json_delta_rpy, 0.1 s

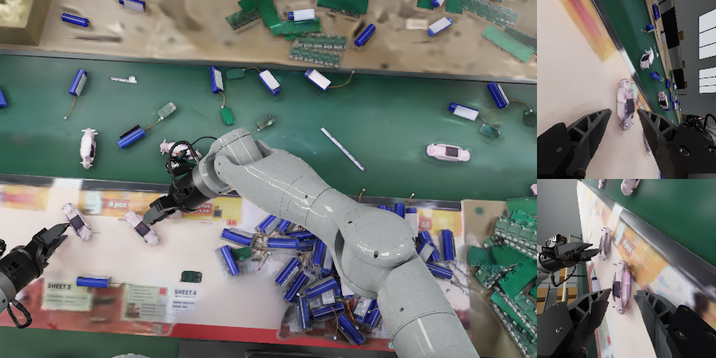R 330 293 33, -34 73 -59, 48 -41 -78, 40. L 287 479 34, 74 -35 -58, 39 -48 78, 40. Camera 92 40 1037, 32 2 -95, 6 -100 0

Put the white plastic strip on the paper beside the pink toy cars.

{"right": {"position": {"x": 8.0, "y": -15.5, "z": 13.5}, "rotation": {"roll": -1.2, "pitch": -1.1, "yaw": 0.2}}, "left": {"position": {"x": -5.8, "y": 4.9, "z": 16.7}, "grip": 0.54}}
